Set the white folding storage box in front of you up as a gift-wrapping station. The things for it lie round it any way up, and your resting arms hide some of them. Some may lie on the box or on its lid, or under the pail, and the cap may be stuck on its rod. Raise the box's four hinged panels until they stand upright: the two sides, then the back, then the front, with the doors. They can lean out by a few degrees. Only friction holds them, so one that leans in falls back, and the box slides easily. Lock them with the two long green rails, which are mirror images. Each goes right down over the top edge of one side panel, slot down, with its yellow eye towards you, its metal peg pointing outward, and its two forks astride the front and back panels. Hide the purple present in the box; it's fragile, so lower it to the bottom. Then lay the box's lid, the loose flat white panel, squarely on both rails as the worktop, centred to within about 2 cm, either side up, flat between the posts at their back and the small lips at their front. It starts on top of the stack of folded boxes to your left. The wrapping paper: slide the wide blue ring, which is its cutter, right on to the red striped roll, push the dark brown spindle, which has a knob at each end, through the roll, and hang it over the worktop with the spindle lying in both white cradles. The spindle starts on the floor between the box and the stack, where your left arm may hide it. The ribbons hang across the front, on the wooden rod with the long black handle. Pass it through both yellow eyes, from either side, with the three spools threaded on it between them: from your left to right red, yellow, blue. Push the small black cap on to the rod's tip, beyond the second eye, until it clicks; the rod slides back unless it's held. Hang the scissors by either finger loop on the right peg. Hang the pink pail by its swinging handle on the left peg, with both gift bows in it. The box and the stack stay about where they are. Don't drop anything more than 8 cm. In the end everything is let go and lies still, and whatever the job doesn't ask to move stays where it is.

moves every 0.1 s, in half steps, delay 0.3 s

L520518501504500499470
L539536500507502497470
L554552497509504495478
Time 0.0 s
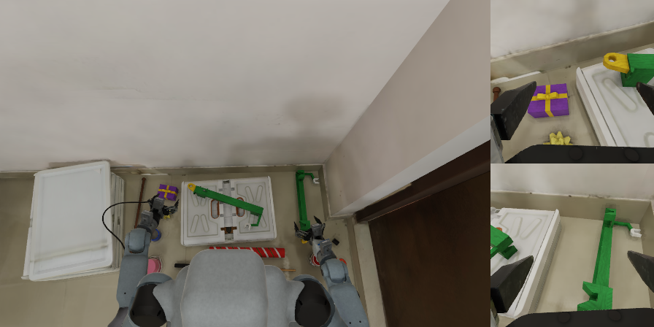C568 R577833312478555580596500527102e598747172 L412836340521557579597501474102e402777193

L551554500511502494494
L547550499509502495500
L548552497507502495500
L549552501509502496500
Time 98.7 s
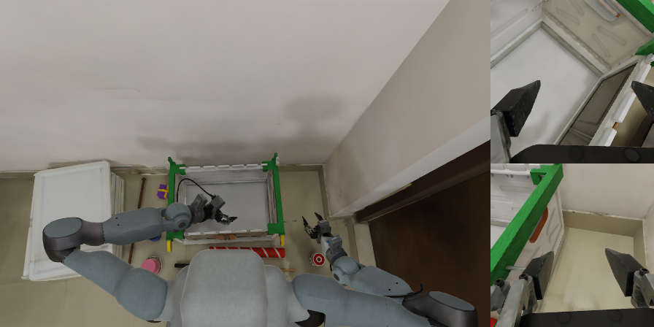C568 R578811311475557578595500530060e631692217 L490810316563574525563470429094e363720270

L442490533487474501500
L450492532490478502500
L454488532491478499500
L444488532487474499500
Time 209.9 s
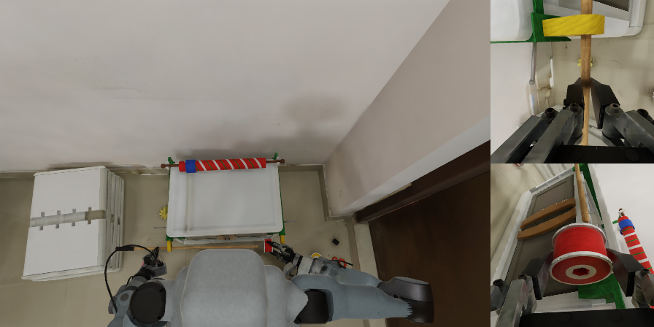C568 R529824279413521545498408539061e631729227 L408826276508571570503571429010e412719151

R478494498
R479498501
R477498502
R462498502
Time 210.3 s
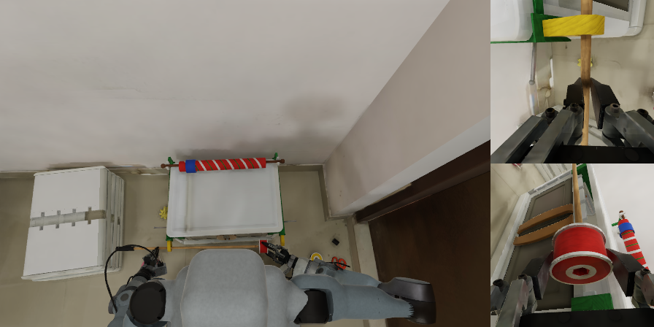C568 R523821278414523546496408539061e632728227 L408826276508571570503571429010e411719151

R447498501
R442496500
R451496501
R460496502
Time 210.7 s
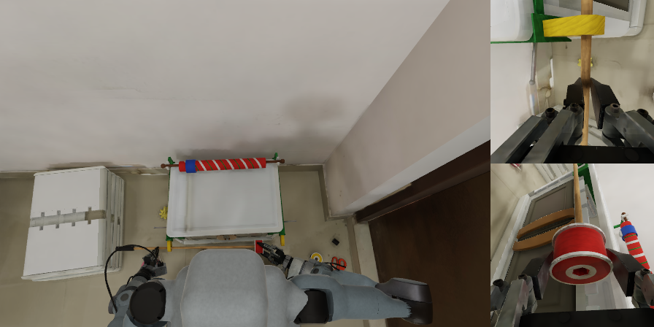C568 R517822277414523546496408539061e631731227 L408826276508570571503571429010e411719151

R475496503
R479496501
R479498501
R479496501
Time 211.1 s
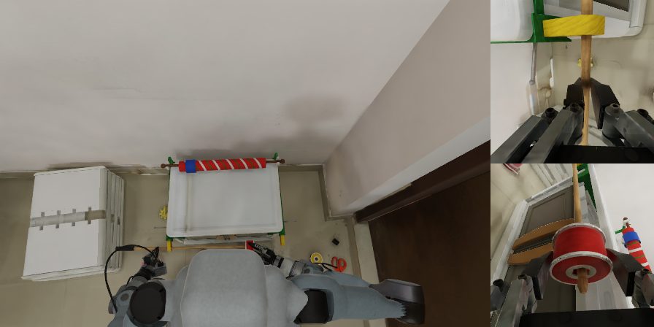C568 R508822277414523546496408539061e629737226 L408826276508570571503571429010e411719151

R484498502
R484498502
R484498502
R484498502
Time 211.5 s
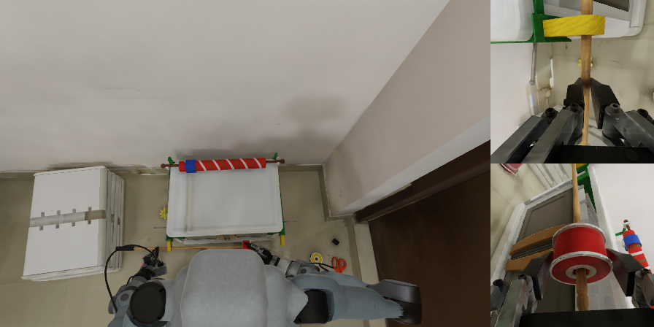C568 R504822277414523546496408539061e628739225 L408826276508570571503571429010e411719151

R490498502
R496496501
Re498502490
Re498502490
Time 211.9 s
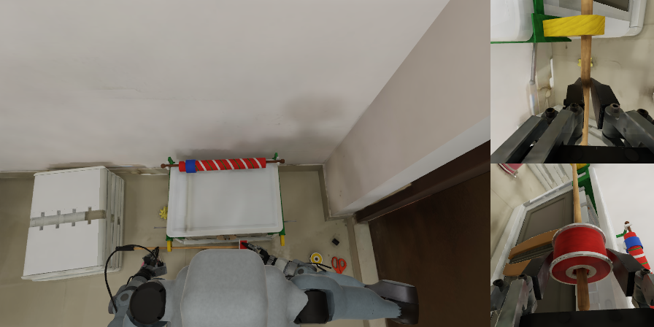C568 R501822277414523546496408539061e627741225 L408826276508570571503571429010e411719151

hold
hold
hold
hold
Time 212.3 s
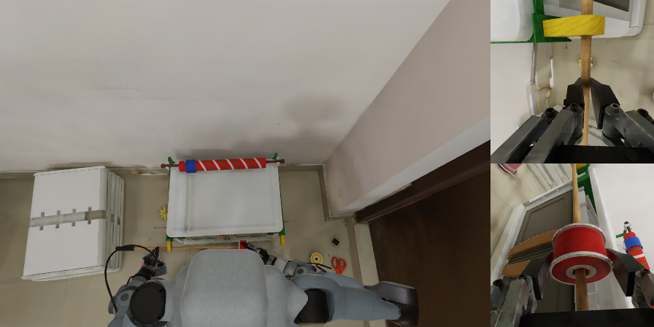C568 R501822278414523546496408539061e627742224 L408826276508570571503571429010e411719151

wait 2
R498500501500500500522
R500500500500500500522
R500500500500500500519
R500500500500500500506
hold
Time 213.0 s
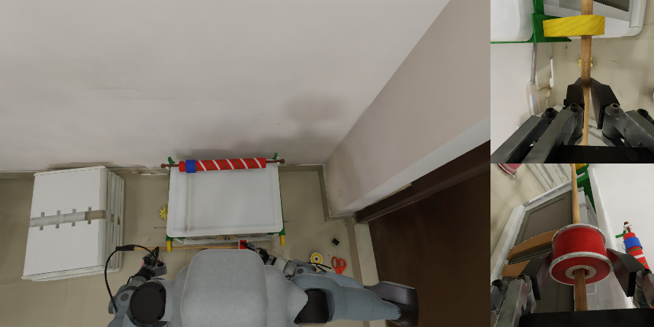C568 R501822278414523546496408539069e627742224 L408826276508570571503571429010e411719151

hold
hold
R529496493
R559492486
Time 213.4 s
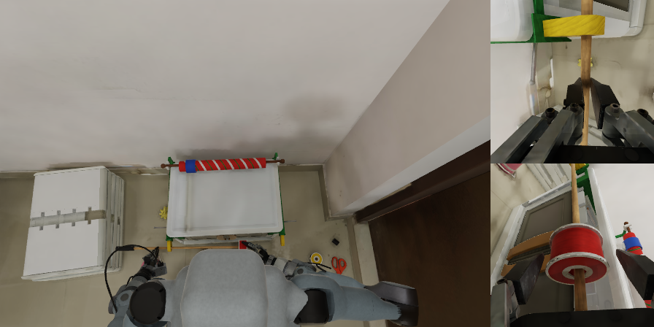C568 R501822278414523546497408539081e627741224 L408826276508570571503571429010e411719151

R553500488
R551502489
R563496487501502497500
R577502484
R549502488
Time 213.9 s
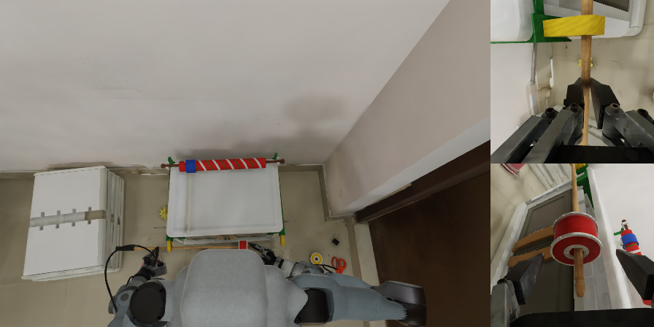C568 R509821276414523546496408539081e629735224 L408826276508570571503571429010e411719151

R547518489499498485500
R557528487502498476500
R558528489502498476500
R553532487501496474500
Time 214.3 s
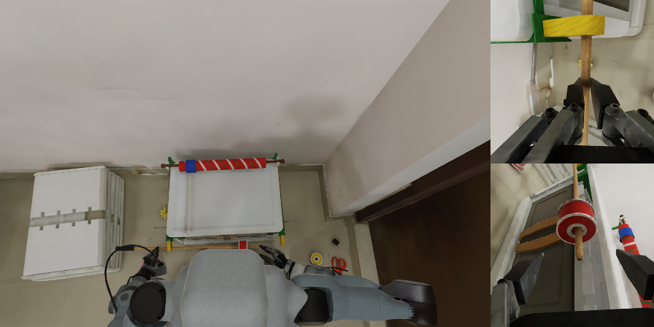C568 R521820273415524546494408538081e632726226 L408826276508570571503571429010e411719151

R558538489502496467500
R543528490502498476500
R541526489502498478500
R553536488503498469500
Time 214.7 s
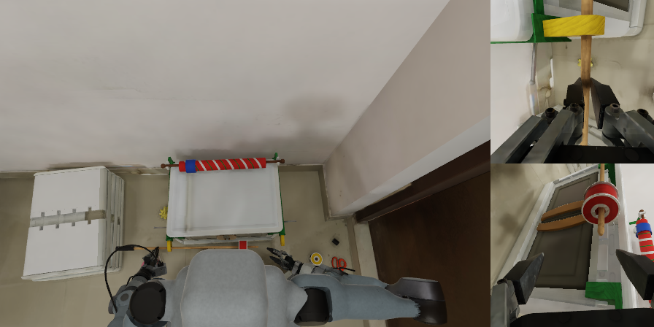C568 R531825271419537545479409537081e633718228 L408826276508570571503571429010e411719151

R544528492502498476500
R540526491500498478500
R553536488501498470500
R543526490502498476500
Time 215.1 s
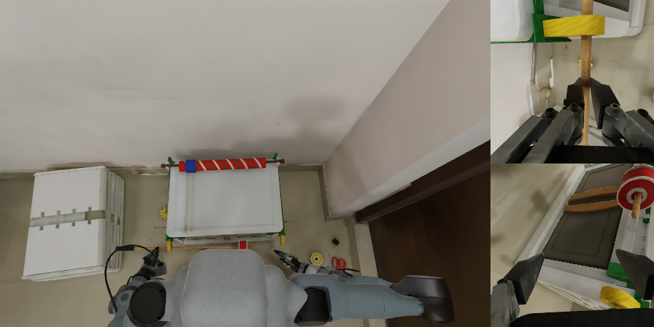C568 R542833269428553545459416534081e634711230 L408826276508570571503571429010e411719151

R539524490502498478500
R554536490504496471500
R543528490500498477500
R544526492502498476500
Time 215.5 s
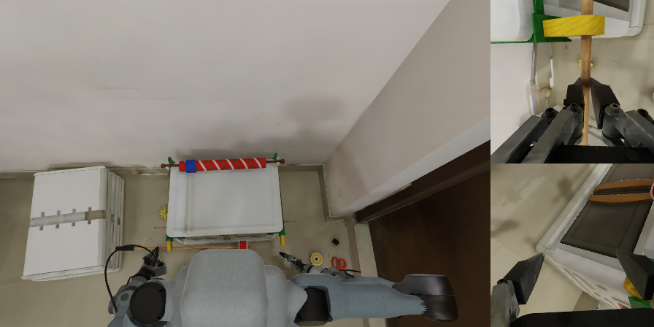C568 R550839268438564545444424532081e634708231 L408826276508570571503571429010e411719151

R554534490504496471500
R543528490500498478500
R544528492502500476500
R556536490503498469500
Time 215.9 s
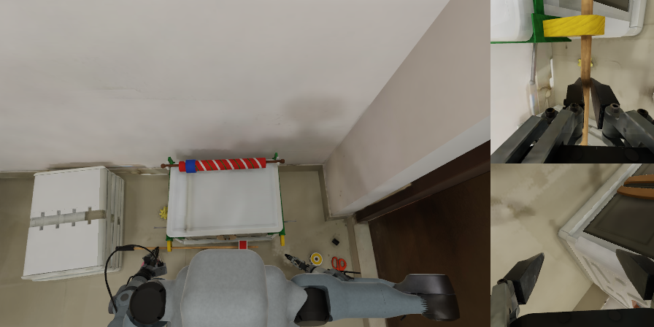C568 R560845266450574545429435529081e634707232 L408826276508570571503571429010e411719151

R538526488500498478500
R541526491502498478500
R555534492503498469500
R541528489500500478500
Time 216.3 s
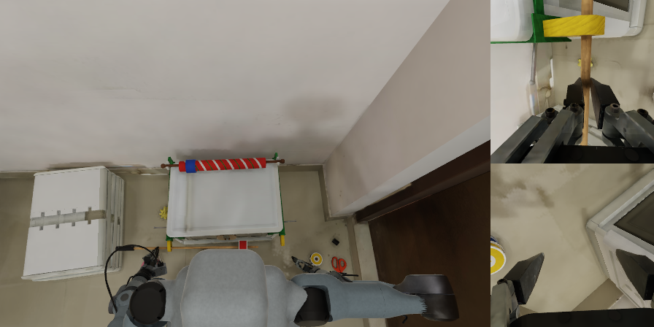C568 R569851264463581545419448527081e634708231 L408826276508570571503571429010e411719151

R541528491502498478500
R558536491503496469500
R543528490500500478500
R540526491501500480500
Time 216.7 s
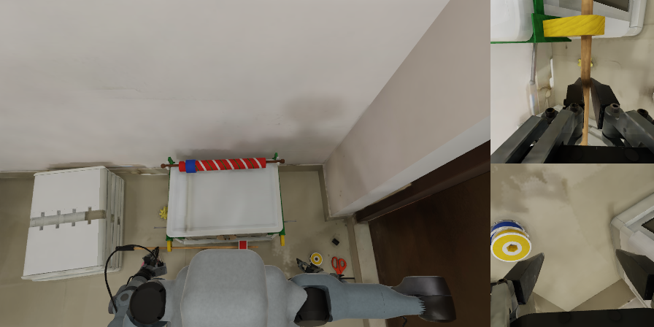C568 R578858263479586546410464525081e634711230 L408826276508570571503571429010e411719151

R544528492503498475500
R541528489502498478500
R527518492501500487500e496518478
R526514495500500489500e496514478
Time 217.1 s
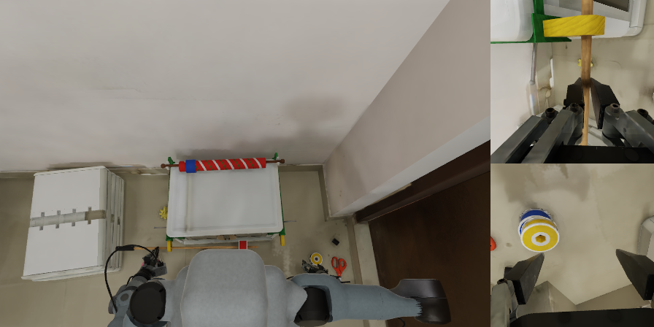C568 R587864261493588548405481523081e633716228 L408826276508570571503571429010e411719151

R526514495499500487500
R523512498500500489500
R516510498502500493500
R516508498502500493500
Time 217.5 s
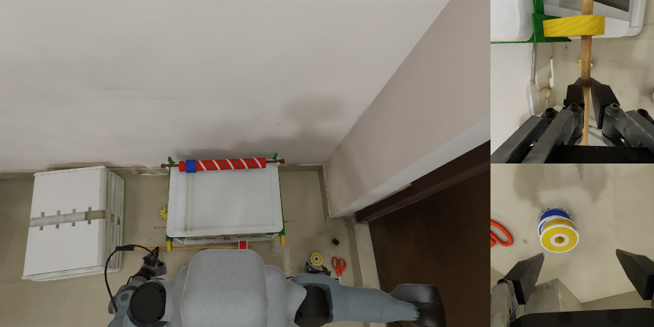C568 R592867260503588548403491522081e633721224 L408826276508570571503571429010e411719151

R516510496501500491500
R514510497501500491500
R514510497500500494500
R510504498
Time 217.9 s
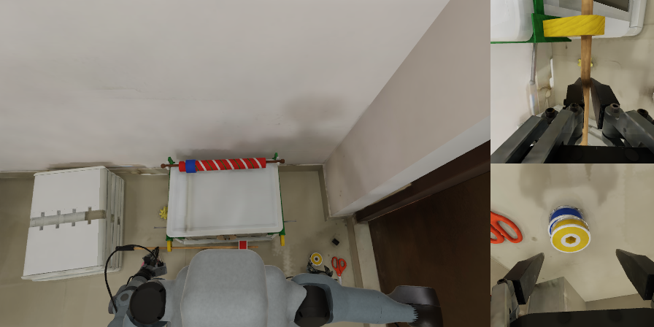C568 R596869260508587549402497521081e632723223 L408826276508570571503571429010e411719151

R506502500e498500488
Re498500488
hold
hold
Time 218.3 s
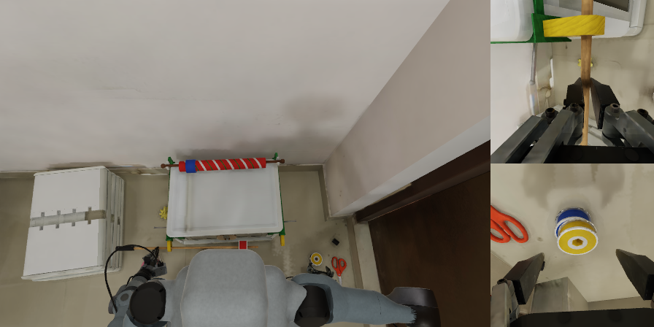C568 R597871259511587549402500521081e632725222 L408826276508570571503571429010e411719151

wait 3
R504516509
R505532519
R507536525
R509532524
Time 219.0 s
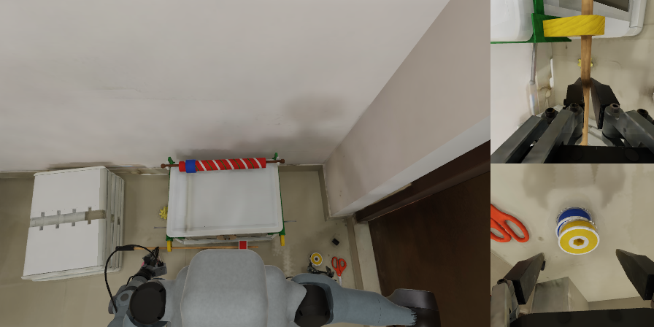C568 R598871259511587549402500521081e631726220 L408826276508570571503571429010e411719151

R507526519
R507516512
R504514511e494514483
R504514509e493514481
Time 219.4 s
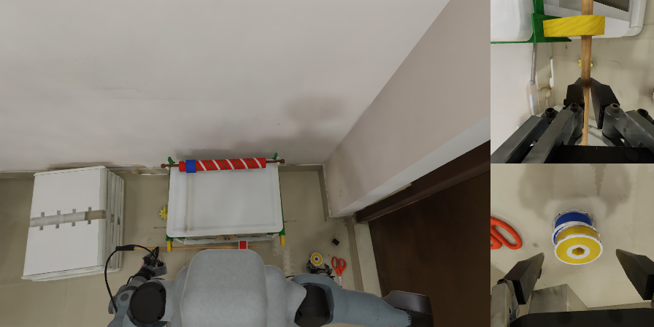C568 R598878263510587549402500521081e630731218 L408826276508570571503571429010e411719151

R504512509
R505512507
R504512509
R504512511
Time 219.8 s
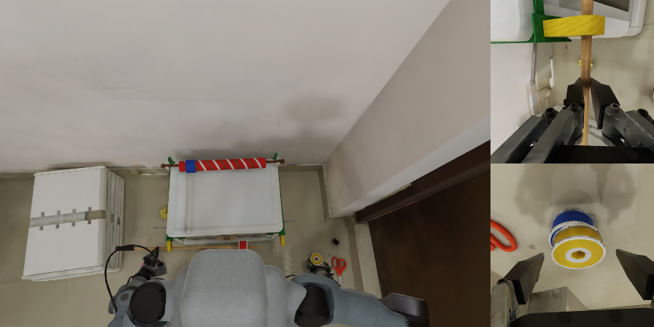C568 R599881265511587549402500521081e628735216 L408826276508570571503571429010e411719151

R503508507
R501502504500500500460
R501500502500500500460
R501498504502500499460
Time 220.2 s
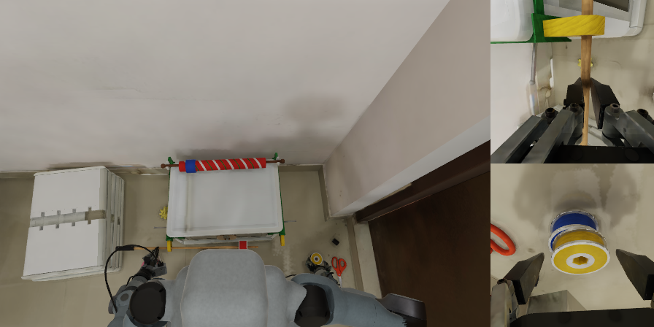C568 R599883266511587549402500521081e628736215 L408826276508570571503571429010e411719151

R501498504502500499460
R501500502500500500460
R501500502500500500460
hold
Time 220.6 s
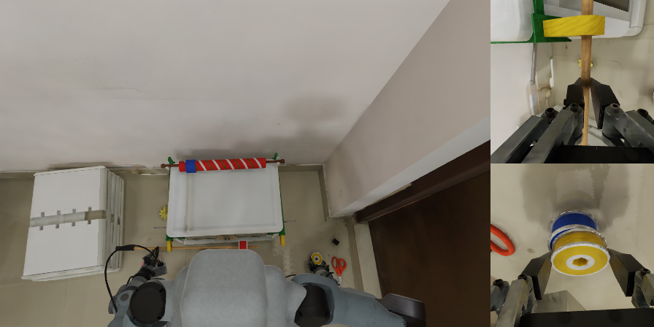C568 R599884266511587549402500521061e628737215 L408826276508570571503571429010e411719151

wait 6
R496466500499500503490
R489434500500500506490
R463420503501500519490
R435424499500500534490
R428436502500498539490
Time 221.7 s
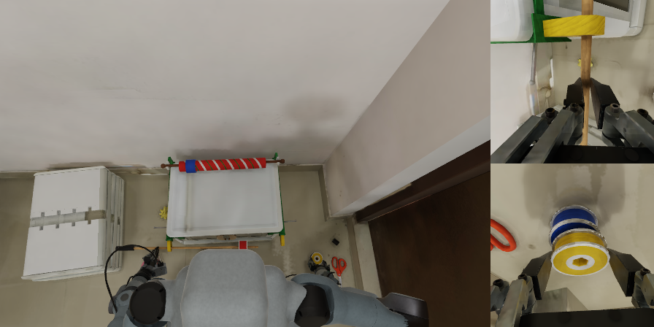C568 R599879267510587549402499521061e629733217 L408826276508570571503571429010e411719151

R432450500500498539490
R432456500502498538490
R435458499501500536490
R435460499499500537490
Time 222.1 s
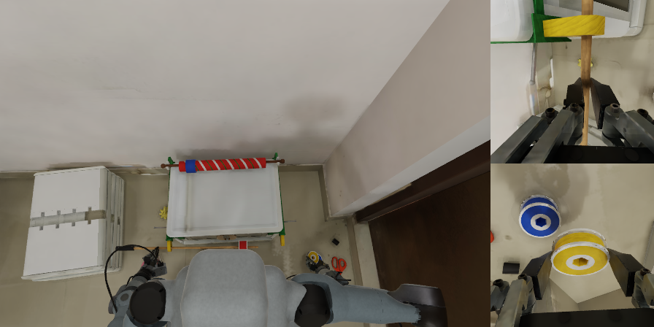C568 R588865267490587549405477521061e633718224 L408826276508570571503571429010e411719151

R435460499500498539490
R438458500500498539490
R442460499499500537490
R440460499501500536490
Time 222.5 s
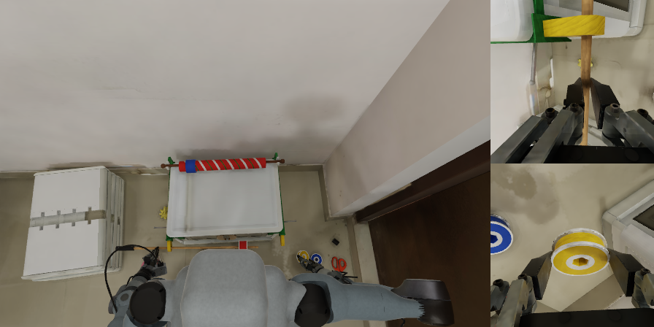C568 R576858267469581549414454521061e633713228 L408826276508570571503571429010e411719151

R440462499501500536490
R438462500499500537490
R439460502500500539490
R439460504502500538490
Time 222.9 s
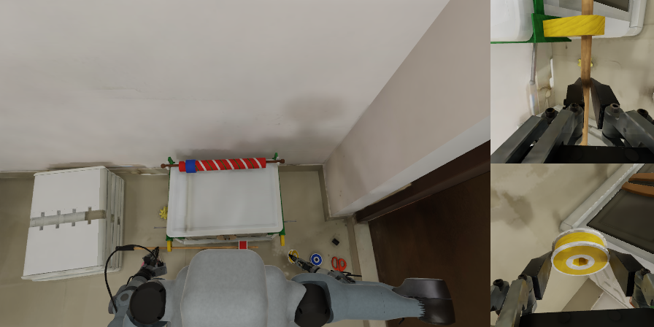C568 R561847267445567549433429521061e633712228 L408826276508570571503571429010e411719151

R439462504501500536490
R439458508499500537490
R439456514500500539490e488544457
R442452526500500539490e486548458
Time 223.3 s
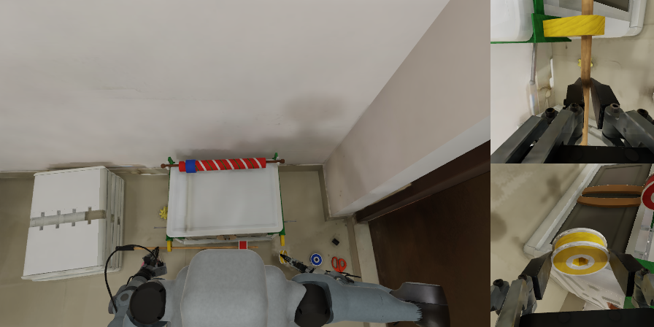C568 R548839267428549549455413521061e633718224 L408826276508570571503571429010e411719151

R445448536499502537490
R451446546499500532490
R455448551501498530490
R478470532502500516490
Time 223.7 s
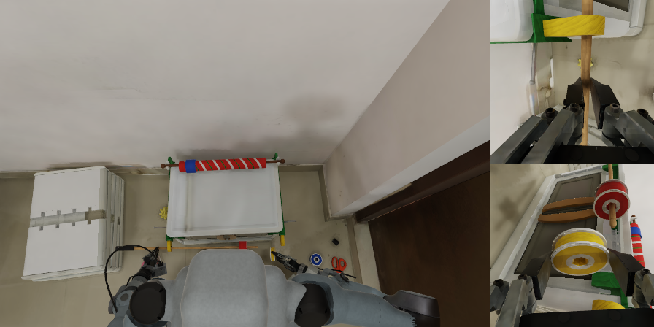C568 R535829270417527548481404522061e631726218 L408826276508570571503571429010e411719151

R494492513
hold
hold
hold
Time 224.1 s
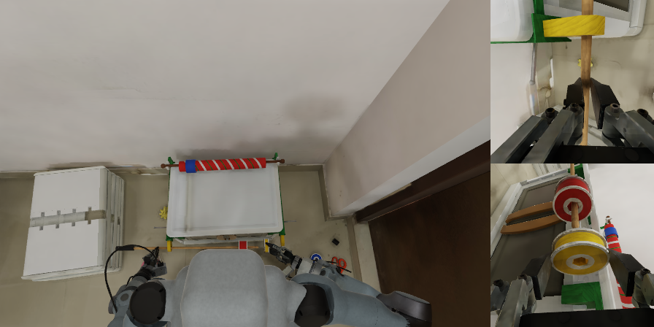C568 R528821278413513548497402522061e629733216 L408826276508570571503571429010e411719151

R486502492
R474502486499500503490
R469500486
R472500494
R476500498
R476498498 Le487492505
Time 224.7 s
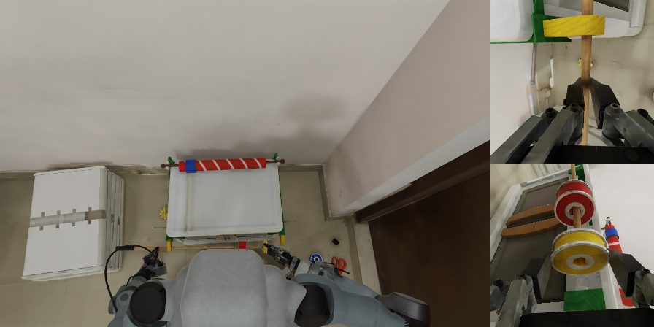C568 R525821277413513548498402522061e628734215 L408826276508570571503571429010e411719151

R475498501 Le487490505
R468498501
R458498503501498502490
R455498504 L500500500502498499491
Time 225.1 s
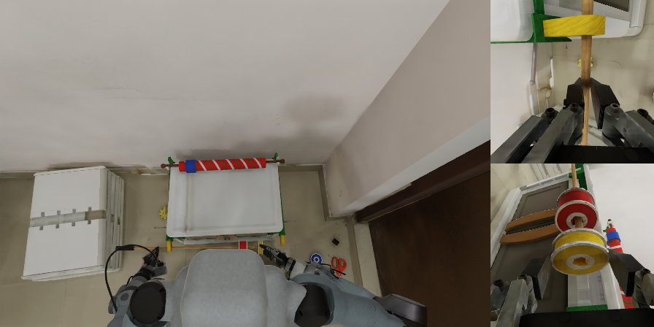C568 R521822276413513548498403522061e627737213 L408826276508570571503571429010e410719151

R460498507 L499500498
R474498504
R477498502500498500490
R477498502 L499500498500498500491
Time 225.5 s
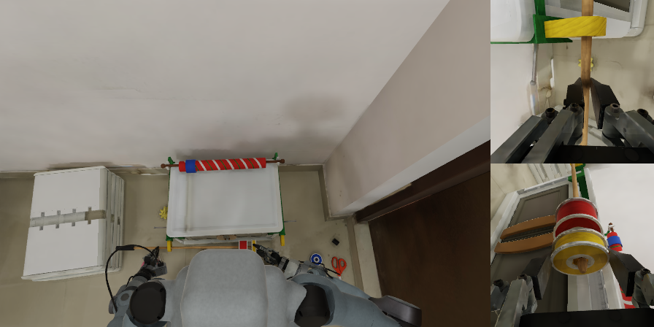C568 R514822277413513548498403522061e625741212 L408825276508570571503571430010e410718151

R480496503
R481498501 Le493494503
R483498500 Le491494504
R484498502501498502490
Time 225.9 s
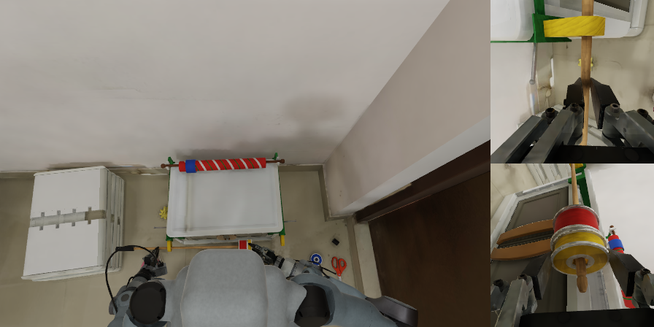C568 R509822278413513547498403522061e624744211 L408826275508570571504571430010e410718151

R484498502
R487500501 L500500500500498500491
R494500500
hold
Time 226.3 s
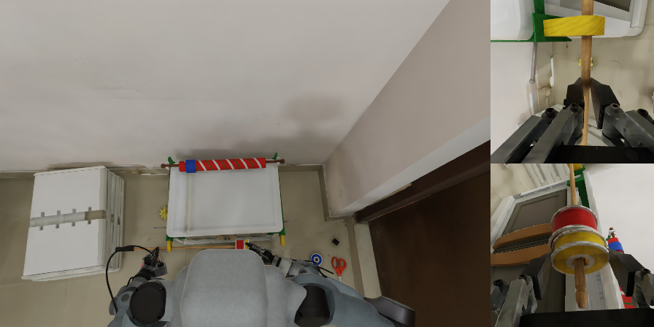C568 R505822278412512547498402522061e623746211 L408826275507570571504571430010e410717151

hold
hold
hold
R499500498500498500522
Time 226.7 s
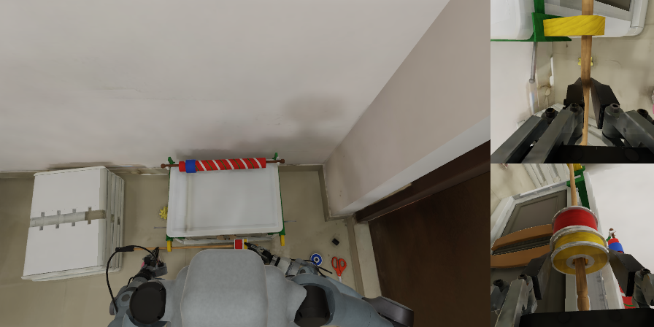C568 R505822278412512547499402522061e622747210 L408826275507570571504571430010e410717151

R499500498500498500522
R500500500499500498519
R500500500499500498506
hold
hold
